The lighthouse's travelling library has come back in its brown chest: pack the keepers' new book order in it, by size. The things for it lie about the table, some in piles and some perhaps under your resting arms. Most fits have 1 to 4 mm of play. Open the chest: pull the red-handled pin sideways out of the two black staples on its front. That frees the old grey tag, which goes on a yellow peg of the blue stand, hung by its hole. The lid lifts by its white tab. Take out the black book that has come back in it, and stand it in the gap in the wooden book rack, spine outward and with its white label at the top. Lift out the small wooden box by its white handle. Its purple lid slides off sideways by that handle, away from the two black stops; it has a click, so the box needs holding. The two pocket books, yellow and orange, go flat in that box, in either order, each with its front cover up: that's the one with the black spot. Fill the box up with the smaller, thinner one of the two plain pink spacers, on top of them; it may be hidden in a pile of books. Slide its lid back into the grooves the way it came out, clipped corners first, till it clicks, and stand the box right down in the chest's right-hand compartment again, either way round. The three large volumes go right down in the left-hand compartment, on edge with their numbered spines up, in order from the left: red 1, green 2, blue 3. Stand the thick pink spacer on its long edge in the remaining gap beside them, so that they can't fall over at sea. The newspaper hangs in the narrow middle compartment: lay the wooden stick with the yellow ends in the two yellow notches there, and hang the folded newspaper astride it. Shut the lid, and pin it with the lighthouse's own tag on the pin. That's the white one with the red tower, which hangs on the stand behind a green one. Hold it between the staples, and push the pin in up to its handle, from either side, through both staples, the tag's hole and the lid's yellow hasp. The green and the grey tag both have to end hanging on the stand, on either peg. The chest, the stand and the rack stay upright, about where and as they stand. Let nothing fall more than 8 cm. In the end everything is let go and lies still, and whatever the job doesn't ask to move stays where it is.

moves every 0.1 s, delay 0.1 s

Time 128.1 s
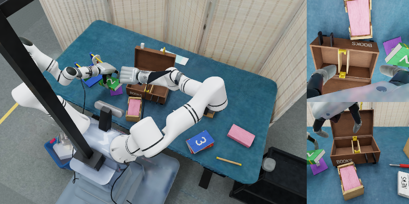C558 R477725423511594532402504521073e554653351 L446759447531590469555510583076e368667422

R503470515516506496500 L526484506488490494490
R502481510511504497500 L518488505493494497490e517485508
R501483510511504497500 L519487504493494497490
R503479515516506496500 L522487504488491495490
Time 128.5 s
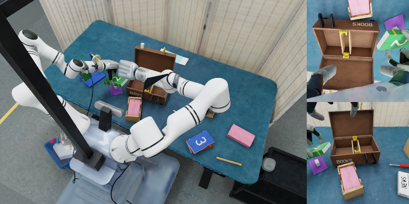C558 R478716428518586547404505529073e555652349 L453755447540583460546520587076e375660425

R501476518518507497496 L528482506487490494490
R501478519518507497500 L528482505487489494490
R501480519518507496500e493512513 L529482504486489493490
R501482518518507497500e491514516 L528483504486489493490
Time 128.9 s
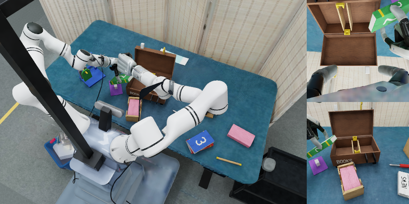C558 R478707436528571565408501539068e554658351 L464749449553569452534535587076e384653427

R501483518519507496500 L528482505486489494490
R502486516518507496500 L527483504486490494490
R502491514518507496494 L528482504486489493490
R504495512518507497494 L527483504486489493490
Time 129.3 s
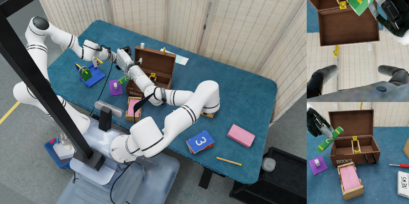C558 R479700443539548578412495547064e551670355 L475743450566554448524550583076e392647428

R510508505517507498494 L527482503486489493490
R514518498517507497500 L527482503486489492490e515494499
R515529490511505498500 L524485501487491493490e509501501
R512532484506502499500 L520487501490492494490
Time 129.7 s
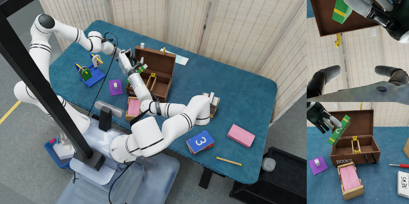C558 R483706443547529583416486552057e548688352 L484737451577538449518564575076e398645427

R513531482504501499500 L518488501490492494490
R509522488 L511493500494496496490
R509520488502501499495 L510493499494496496490
R509521487503501500495 L511491498493496495490
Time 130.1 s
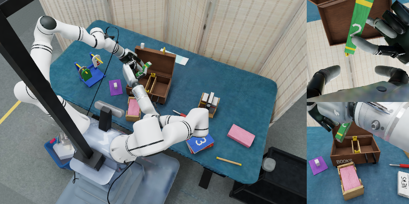C558 R487715438548525584417483553054e547696345 L489734450583528452516571569076e398648428

R508524486 L512490499494496495490
R507518489 L509492500495496496490
R506515491501500499500 L508494499496497496490
R504509495 L505496499497498497490
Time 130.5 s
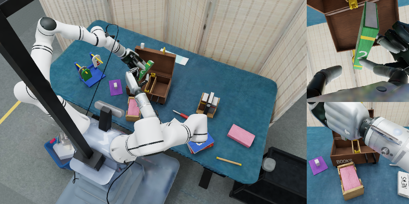C558 R490723433549524584417483553051e547700342 L493732450587520455517575564076e398650428

R501504497 L506495499497498497490
L508493499496498496490
L508493498496498496490
L507493498496497496490
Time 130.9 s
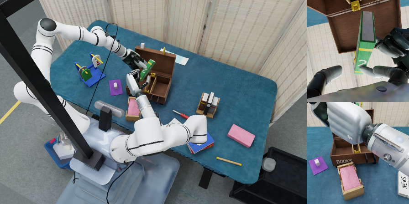C558 R490724433549524584417483553051e546700341 L495730449589514456518577561076e397651429

L506493498496497496490
L507493498497498496490
L507494497497499496490
L505496498498499497490
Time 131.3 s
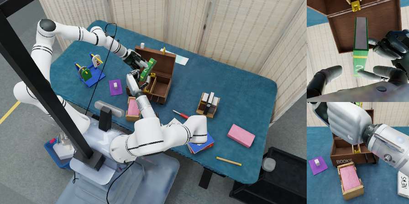C558 R490724433549523584417483553051e546700341 L497728448590508458520579558076e397652429

L502498500
L501498501
hold
hold
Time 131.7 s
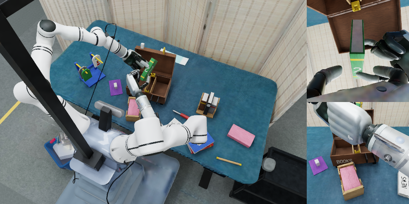C558 R490724433549523584417483553051e546700341 L497728448591506459520580557076e396653429

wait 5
R503501506
R506503510
R506502511501500500500
R503500506
R502500505
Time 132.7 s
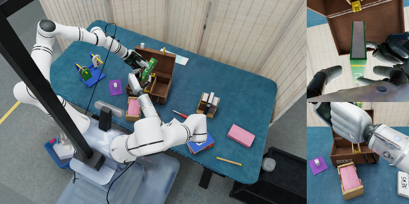C558 R493726436549523584417483553051e546700342 L497727448591506459520579557076e396653429

R502500506
R503500507
R502500506
R503500506
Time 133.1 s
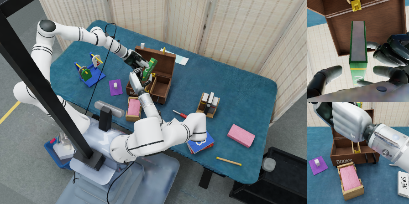C558 R494727438549524584417483553051e546700343 L497727448591506459520579557076e396653429

R502500506501500500500
R501499504501500500460
R500499502501499500460
R499499501501499500484
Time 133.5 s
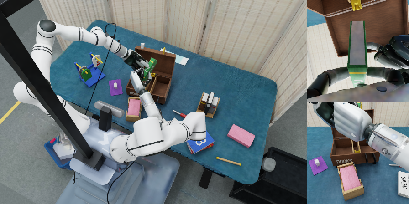C558 R495727439549523584417482553021e545699344 L497727448591506459520579557076e396653429

R499499501501500500485
R499499500500500500485
R499499500500500500485
hold
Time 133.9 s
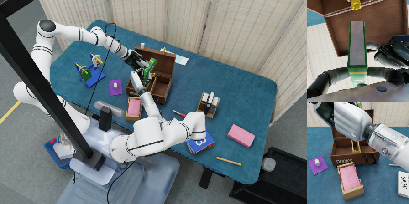C558 R495727439549523584417482553021e545700344 L497727448591506459520579557076e396653429

hold
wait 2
L500500500500500500532
L500500500500500500532
L500500500500500500521
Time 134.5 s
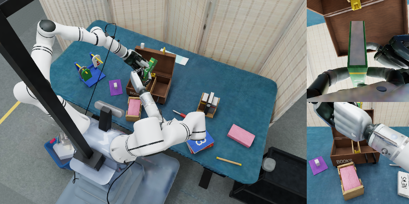C558 R494727439549523584417482553021e545700344 L497727448591506459520579557092e396653429

L500500499500500500506
hold
hold
hold
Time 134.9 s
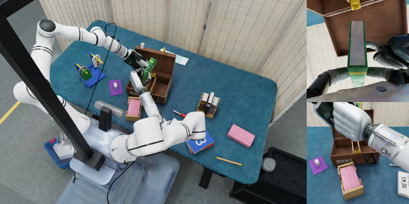C558 R494727439549523584417482553021e545700344 L497727448591506459520579557094e395653429

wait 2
L490500505
L479499509
L474495515
L475492517498499501500
R496504503496498500490 L485482522498499502500
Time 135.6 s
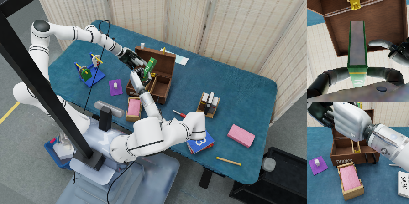C558 R494727439549523584417482553021e546699345 L488726453590507458520580557094e391653429

R492508506492495501490 L492474524499498502500
R489510508490494501490 L498469523500498502500
R489509508490495500490 L495470522502499502500
R489510508489495500490 L493470521503500501500e503494499
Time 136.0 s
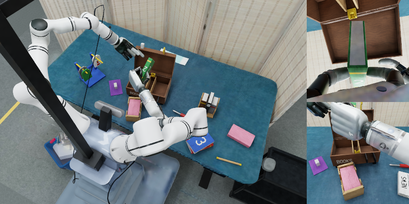C558 R490730442542534584413487549021e547694348 L485715462591511459516580558094e390651428

R489510508489494501490 L492470521504500500500e502495499
R490510508490494501490 L490469517505500499500
R490509508491495500490 L487469514507500498500
R492508507491495500490 L487472512506501498500
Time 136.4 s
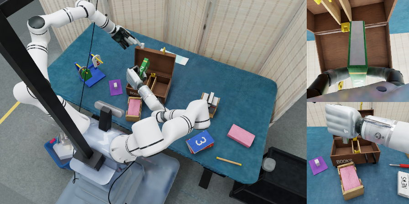C558 R486734445535547581410492543021e548688353 L481703470590514459518575564094e390648427

R495506505494497500490 L490482508504501499500
R494507507493496499490 L496491503
R490510508490495501490 L498498500
R492507509492495500490
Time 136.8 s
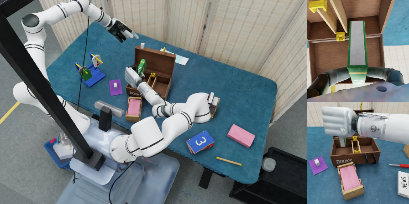C558 R483738447528558576408495538021e547683357 L479699472590514459519572567094e387645426

R495504505496497499490
R497504504497497498490
R496506503495497500490
R496505505495497499490
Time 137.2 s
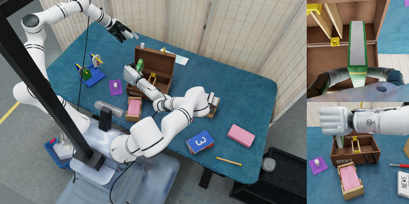C558 R480740449525563573406497534021e545679360 L479699472590514459519572567095e387645426

R496505504496498499490
R496505504496498499490
R496505503495497500490
R498503503497498499490
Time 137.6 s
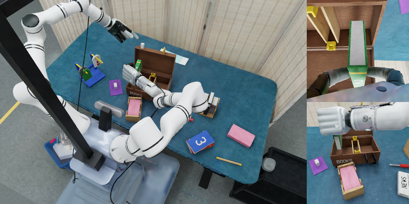C558 R478742450521569569405498531021e543676363 L479699472590514459519572566095e387645426

R501501503
R501502501
hold
hold
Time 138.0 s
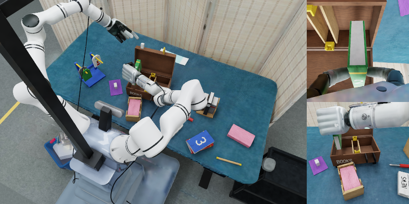C558 R478742451522569569405500530021e543675364 L479699472590514459519572566095e387645426

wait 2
R500501499500501500490
R500501499501502501490
R499504499
R500506500
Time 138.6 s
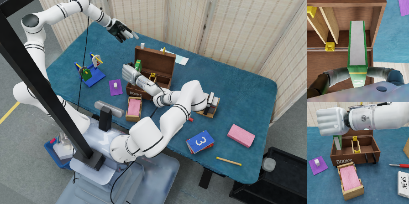C558 R478743451522569569405499531021e542676364 L479699472590514459519572566095e387645426

R501505500
R501505499
R501506500
R501505500
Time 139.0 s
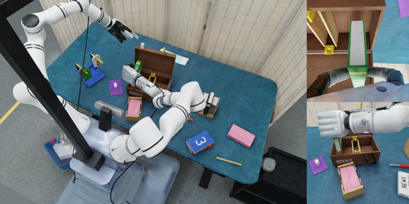C558 R478745451522569569405499532021e542678364 L479699472590514459519572566095e387645426

R501505500
R500506500
R501506500
R501506500
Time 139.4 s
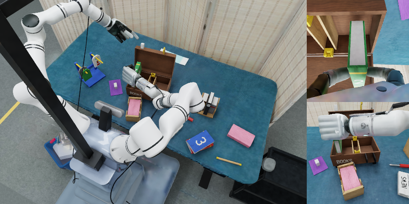C558 R478747451522569569405499532021e541679364 L479699472590514459519572566095e387645426

R501506500
R500505499
R500503498
R500501496
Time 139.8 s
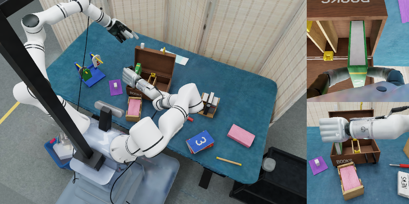C558 R478749451522569569405499532021e540680364 L479699472590514459519572566095e387645426

R501503499496501501490
R501505502493501502490
R502504505493500501490
R502505505494499500490
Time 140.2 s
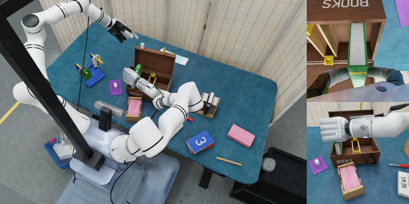C558 R478751451520575563406498533021e540679366 L479699472590514459519572566095e387645426

R502506504
R501507502
R500506500
R499506500
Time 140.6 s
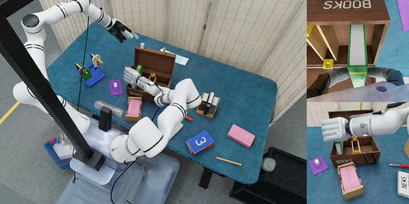C558 R478753452520577560405500532021e538678367 L479699472590514459519572566095e387645426

R500506501
R500506500
R500506500
R500506500
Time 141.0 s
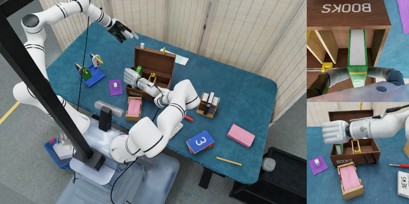C558 R478756452520577561405500532021e537679368 L479699472590514459519572566095e387645426

R500506500
R500506500
R501507500
R501506500
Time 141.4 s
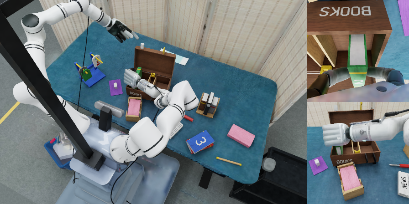C558 R478758452520577561405500532021e535681368 L479699472590514459519572566095e387645426

R501506500
R500507500
R500507500
R501504500
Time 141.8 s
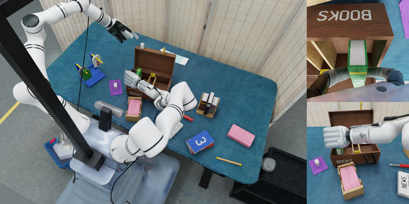C558 R478761452520577561405500532021e534683368 L479699472590514459519572566095e387645426

hold
hold
hold
hold
hold
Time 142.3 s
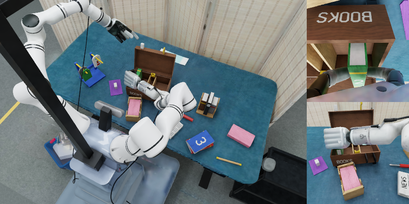C558 R478761452520577561405500532021e534684368 L479699472590514459519572566095e387645426

hold
hold
R500499500500500501519 L502504495508501502500
R499499500500500500519 L504509489515503504500
